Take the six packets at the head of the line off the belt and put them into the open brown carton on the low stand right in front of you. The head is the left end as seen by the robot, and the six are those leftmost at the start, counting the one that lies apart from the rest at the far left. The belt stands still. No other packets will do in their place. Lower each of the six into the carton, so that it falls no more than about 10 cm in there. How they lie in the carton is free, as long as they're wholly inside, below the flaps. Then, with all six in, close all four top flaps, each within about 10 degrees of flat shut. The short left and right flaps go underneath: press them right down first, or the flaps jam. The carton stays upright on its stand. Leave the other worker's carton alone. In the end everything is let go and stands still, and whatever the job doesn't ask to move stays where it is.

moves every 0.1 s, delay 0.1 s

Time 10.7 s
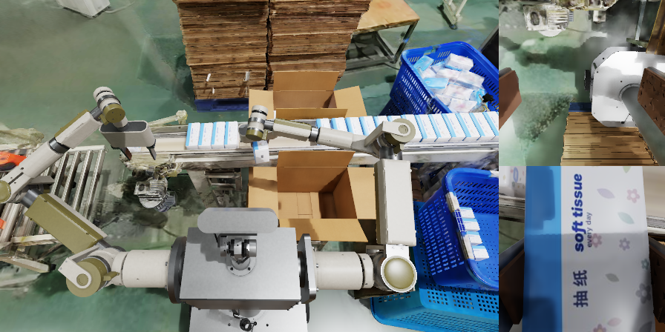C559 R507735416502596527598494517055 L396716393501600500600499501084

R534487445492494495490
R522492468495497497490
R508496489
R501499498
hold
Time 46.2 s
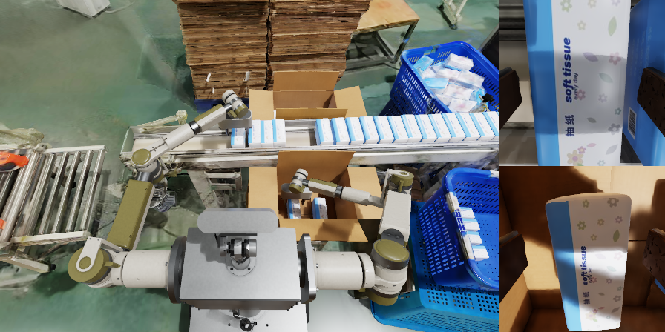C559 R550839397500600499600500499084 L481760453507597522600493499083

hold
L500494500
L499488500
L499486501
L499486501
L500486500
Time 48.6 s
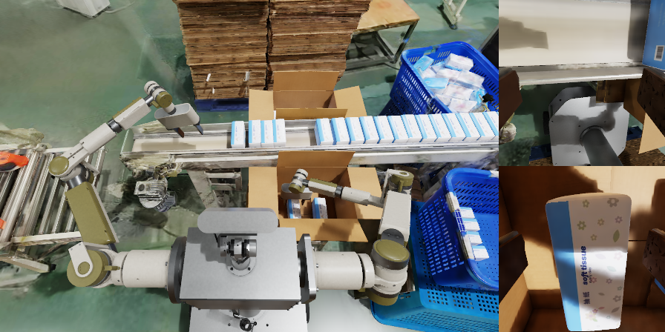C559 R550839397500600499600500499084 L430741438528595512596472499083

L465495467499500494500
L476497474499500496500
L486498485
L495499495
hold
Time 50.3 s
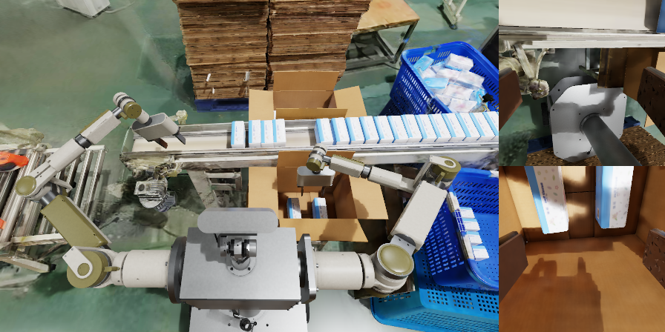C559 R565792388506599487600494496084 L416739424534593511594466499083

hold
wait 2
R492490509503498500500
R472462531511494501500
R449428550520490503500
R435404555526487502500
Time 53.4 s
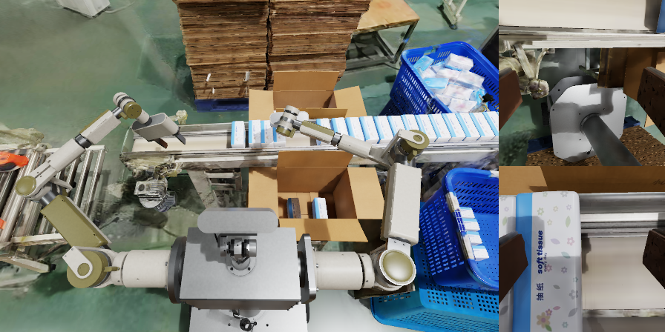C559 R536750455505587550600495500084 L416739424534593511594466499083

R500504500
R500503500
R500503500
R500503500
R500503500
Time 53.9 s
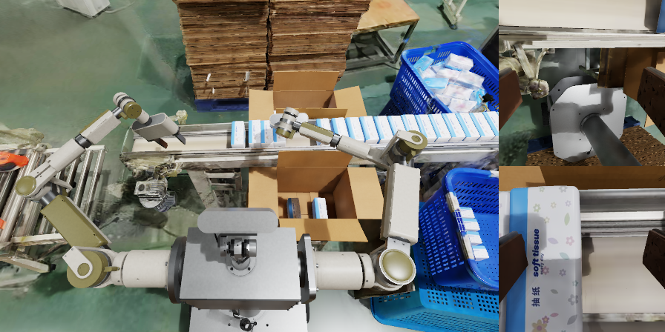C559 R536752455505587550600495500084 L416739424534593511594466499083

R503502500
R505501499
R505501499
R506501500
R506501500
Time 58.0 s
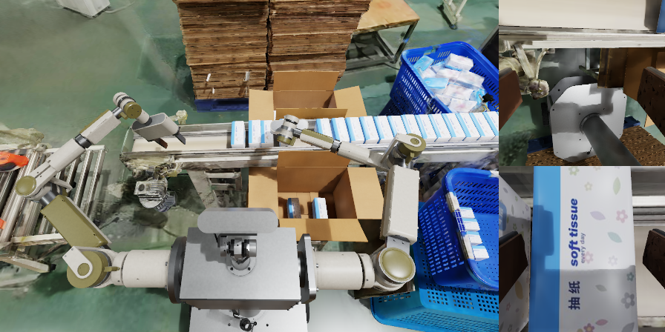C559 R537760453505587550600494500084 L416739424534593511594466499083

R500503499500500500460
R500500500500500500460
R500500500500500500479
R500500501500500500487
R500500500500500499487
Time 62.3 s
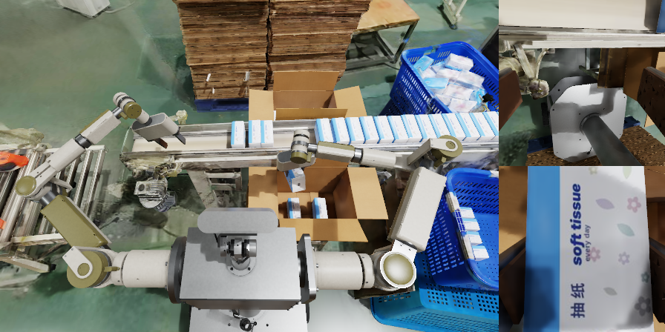C559 R542761395504600509598494519055 L416739424534593511594466499083

R516570473486507502490
R510543480491504501490
R504517491496501500490
R501504498
hold
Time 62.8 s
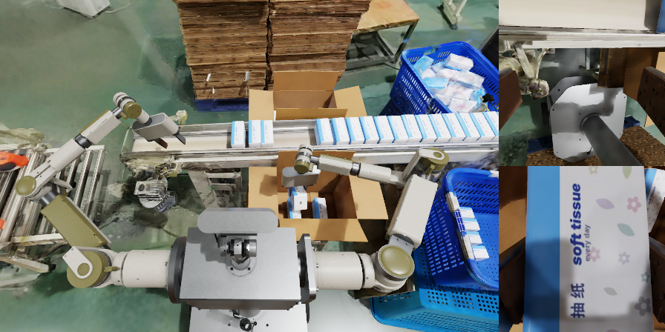C559 R547785386501600491599500512055 L416739424534593511594466499083

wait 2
R504509505501501501490
R516531516502504502490
R533556523503508502490
R548571522504509501490
R553568514504507499490
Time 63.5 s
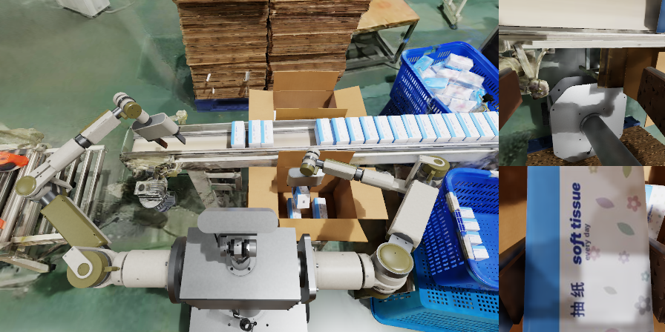C559 R556802395498600497600502505055 L416739424534593511594466499083

R539545503502504498490
R516519497
R503504499
hold
hold
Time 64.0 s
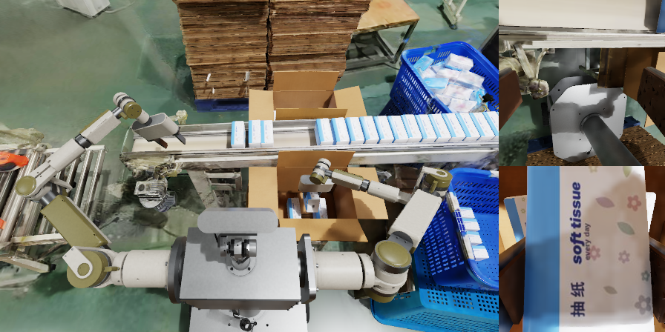C559 R569817396500600500600500499055 L416739424534593511594466499083

hold
R500506500
R500512500
R500514499
R500514499
R500515499
R500515499
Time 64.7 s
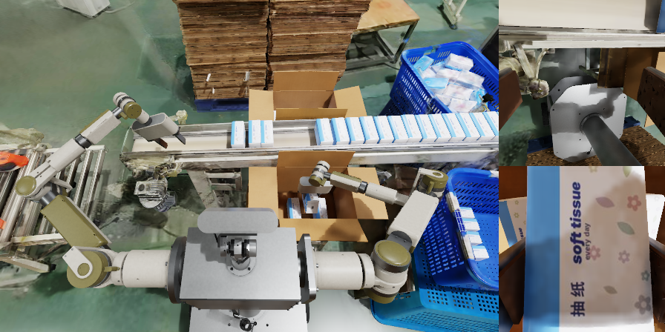C559 R569824397500600500600500499055 L416739424534593511594466499083

R500514499
R500508499
R500509499
R500513500
R500514499
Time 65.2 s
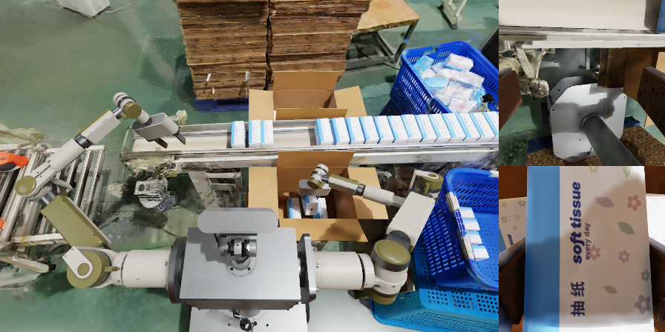C559 R569829397500600500600500499055 L416739424534593511594466499083

R499513499
R500512499
R500511500
R500511500
R500510499
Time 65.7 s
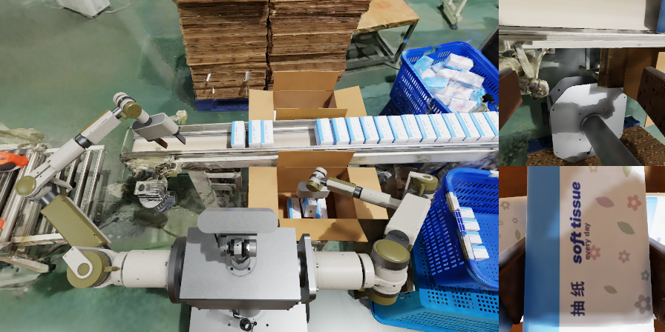C559 R569836397500600500600500499055 L416739424534593511594466499083

R500507499
R500503500500500500529
R500501500500500500529
R500500500500500500513
hold
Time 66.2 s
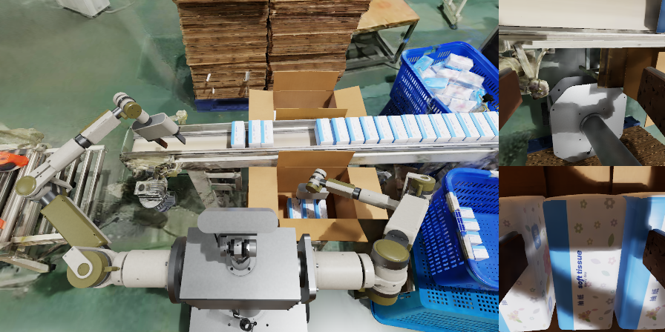C559 R569838397500600500600500499084 L416739424534593511594466499083

hold
hold
R500494500
R500488500
R500486500
R500486500
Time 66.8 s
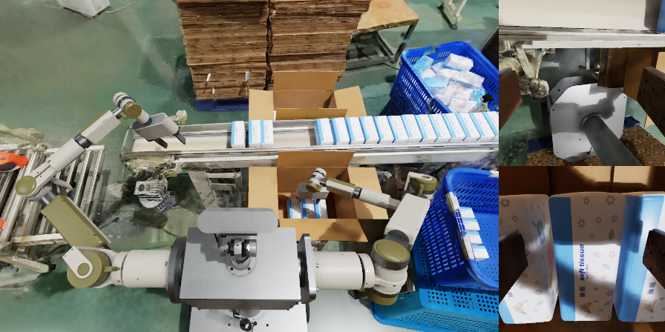C559 R569835396499600500600501500084 L416739424534593511594466499083

R500486501
R500491501
R500497501
hold
hold
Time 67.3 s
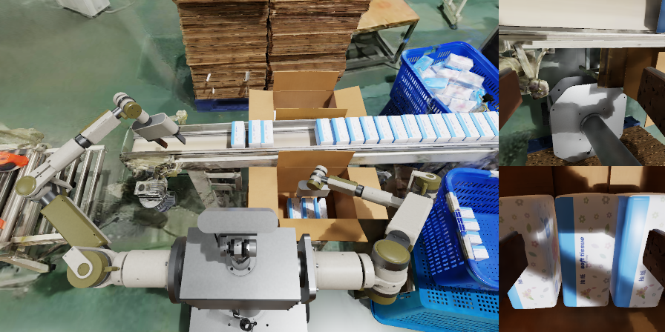C559 R569831397499600500600501500084 L416739424534593511594466499083

R495493501
R482473505500497500500
R466446509501493500500
R455422509503491499500
R453405503504488496500
R459396494505485492500
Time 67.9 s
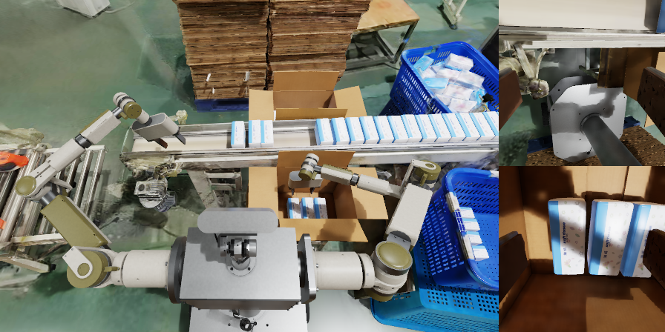C559 R555805398502600501599498510084 L416739424534593511594466499083

R469394485507483489500
R483399476508482485500
R497409473509484482500
R505420475511486482500
R511434477510488482500
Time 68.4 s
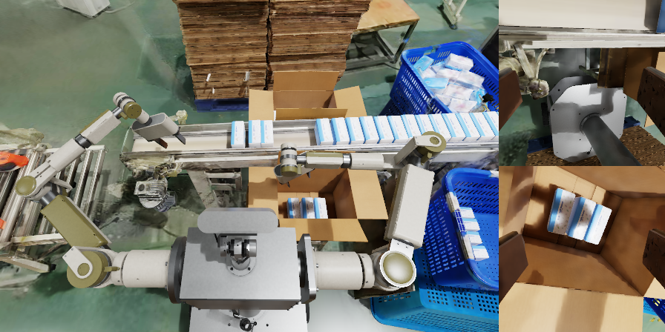C559 R546754386527595516588469536084 L416739424534593511594466499083

R511451484509492485500
R506471492506496492500
R502489496502498497500
R500498500
hold
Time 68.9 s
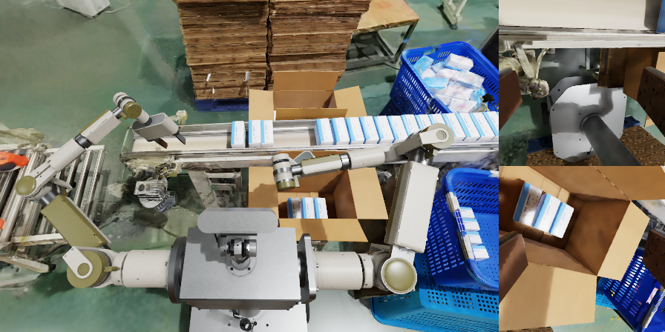C559 R549736380541587528577451541084 L416739424534593511594466499083

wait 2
R495501504500501502500
R483505517501503507500
R468509536503506512500
R458512553505509516500
R455514567507511519500
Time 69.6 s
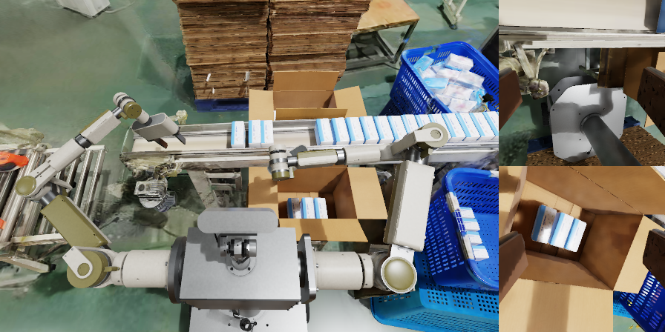C559 R539739392531591529585460533084 L416739424534593511594466499083

R458514578508512519500
R466513586509512518500
R477513587510512515500
R488514580510511512500
R497513568509509509500
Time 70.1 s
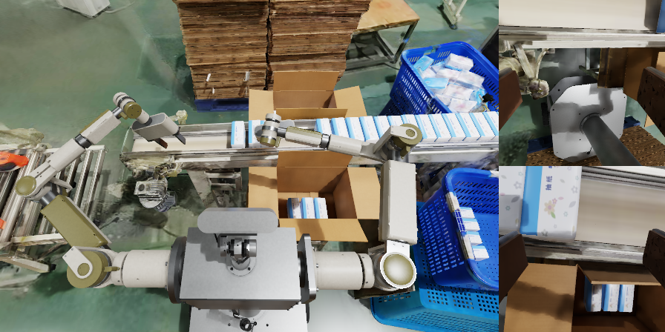C559 R522745436508590542599487508084 L416739424534593511594466499083

R501511550507506506500
R502507528504503503500
R502502511
R501501502
hold
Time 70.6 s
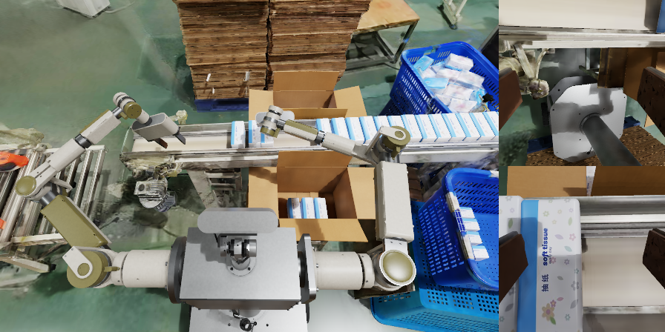C559 R522748455505587550600495500084 L416739424534593511594466499083

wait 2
R501506499
R502512498
R502511498
R501507499
R500504500
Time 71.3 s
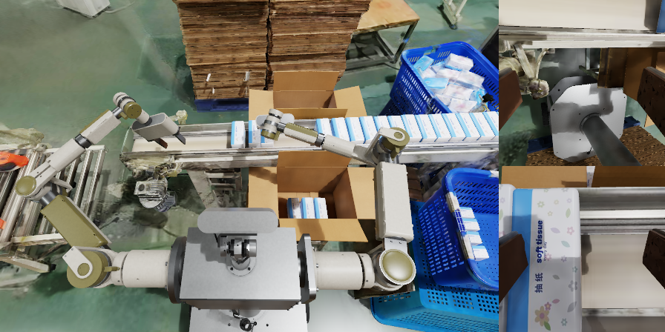C559 R522752454505587550600494500084 L416739424534593511594466499083

R500503500
R500503500
R501504500
R501504500
R502503499
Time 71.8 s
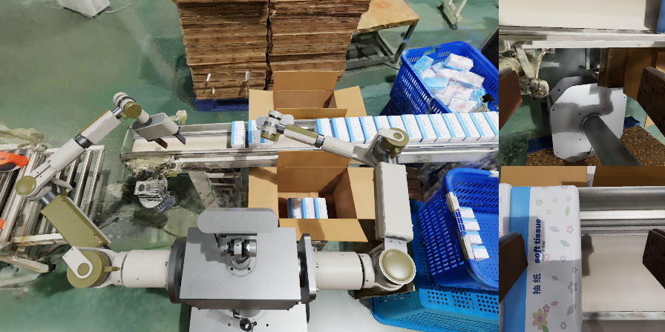C559 R522753454505586551600494500084 L416739424534593511594466499083

R504502499
R506501499
R507501499
R507502500
R506502499
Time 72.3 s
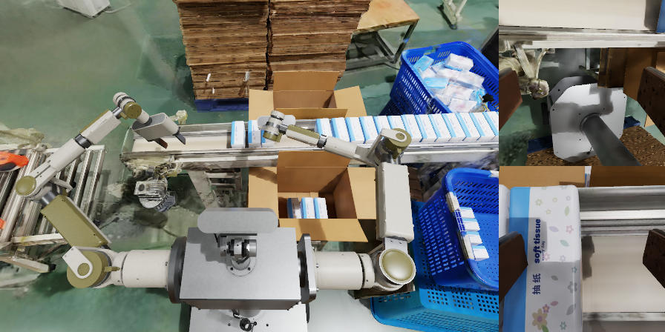C559 R524753454504586551600496500084 L416739424534593511594466499083

R507502499
R507502499
R507501499
R500500500500500500500
R500500500500500500500
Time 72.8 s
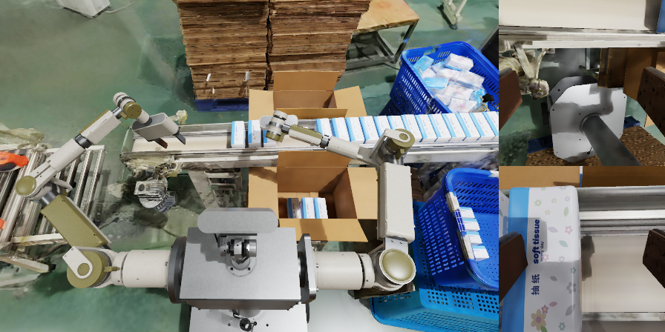C559 R526753455504586551600495500084 L416739424534593511594466499083

R505503498
R502501499
hold
R501495500
R501489500
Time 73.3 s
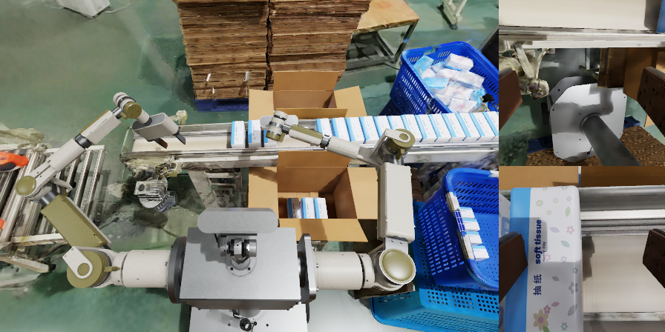C559 R526753454504586551600495500084 L416739424534593511594466499083

R500486500
R500486500
R500492501
R500498501
hold
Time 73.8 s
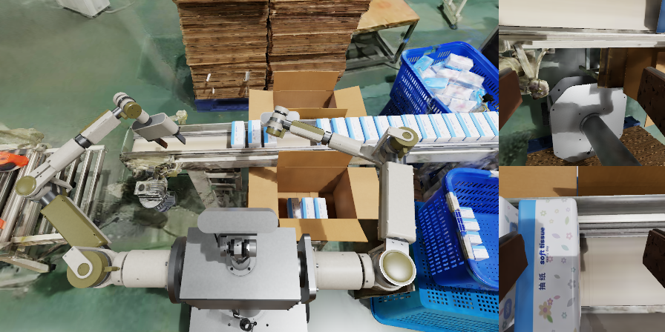C559 R527748454504586550600495500084 L416739424534593511594466499083

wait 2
R499506499
R499512499
R499513499
R499509499
R500505499
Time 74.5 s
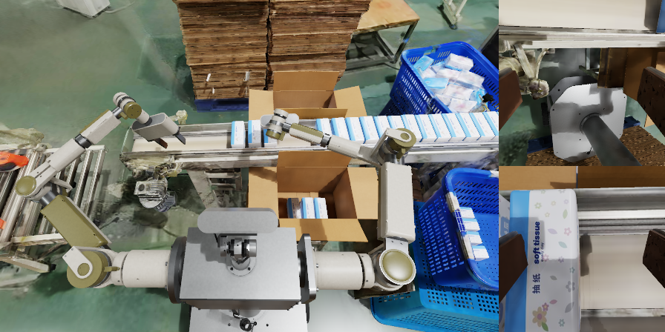C559 R527752454505586550600495500084 L416739424534593511594466499083

R500503500
R500503500
R500503500
R500503500
R502503499
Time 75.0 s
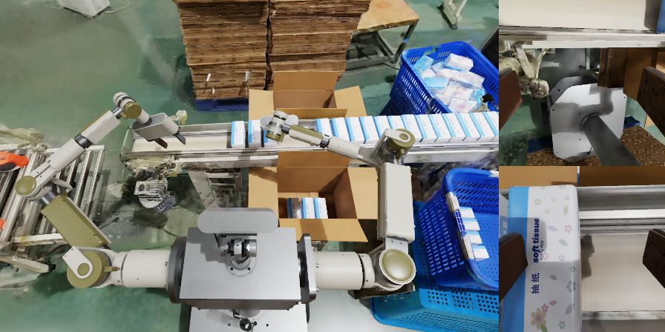C559 R526753454504586551600495500084 L416739424534593511594466499083

R504502499
R505501499
R506501499
R506501499
R506501500
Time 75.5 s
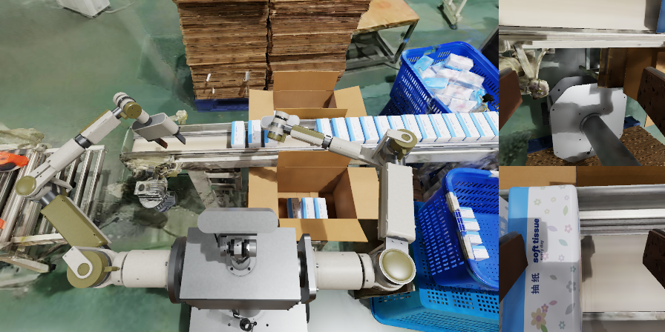C559 R527753454504586551600496499084 L416739424534593511594466499083

R506501500
R506501499
R506501499
R505501499
R504499500
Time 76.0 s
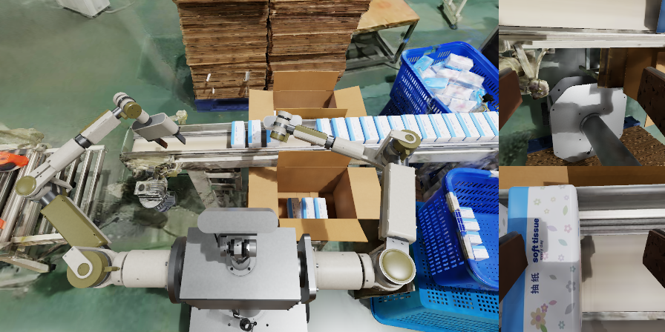C559 R530753454504586551600496500084 L416739424534593511594466499083

R503496500
R497493500
R492490500
R494493500
R493494500
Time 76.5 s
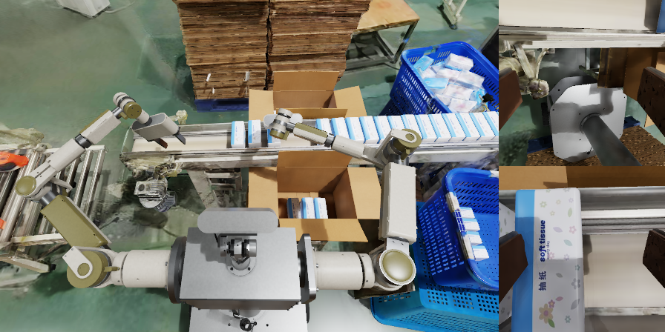C559 R530751454504586550600495500084 L416739424534593511594466499083

R491492500
R491492500
R495496500
hold
hold
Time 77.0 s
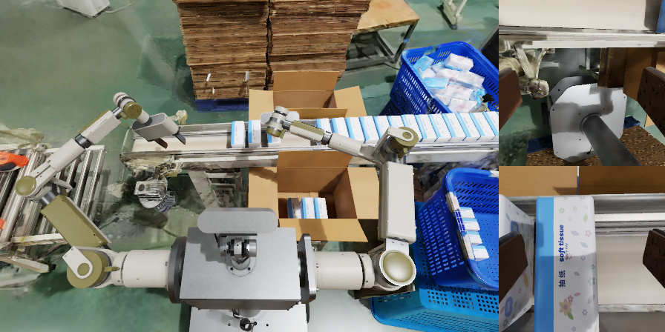C559 R526748454504586550600495500084 L416739424534593511594466499083

hold
R496504498
R492508496
R490509496
R492506497
R497508498
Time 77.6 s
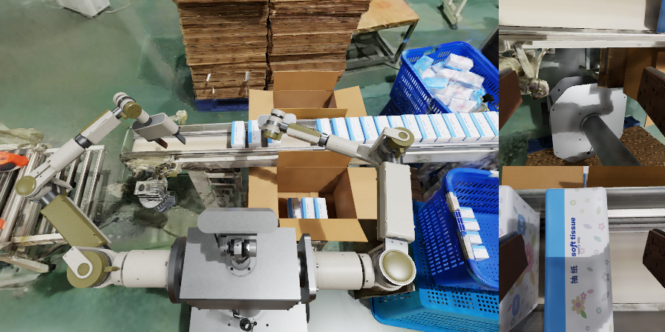C559 R523750453504586550600495500084 L416739424534593511594466499083

R500512500
R501515500
R501515500
R501509499
R501508499
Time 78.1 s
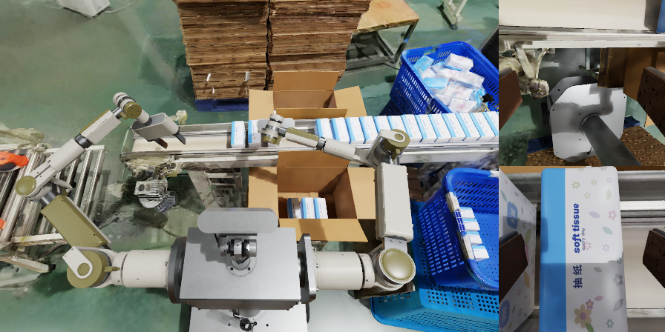C559 R523756452505586550600495500084 L416739424534593511594466499083

R500512500
R501515500
R501515500
R500509500
R500502499499500499460
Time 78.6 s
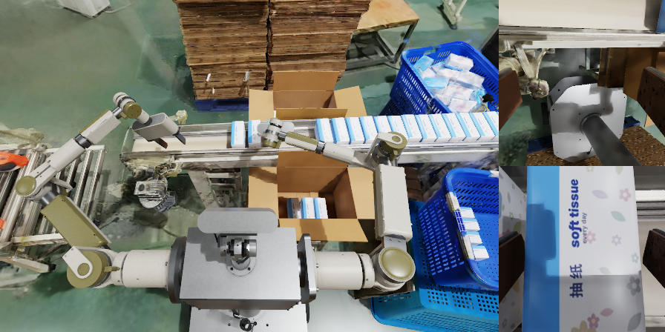C559 R523762452504586550600495500084 L416739424534593511594466499083

R500500500500500499460
R499500500500500500480
R500500500500500500487
R500500500500500500487
R500500500500500500487
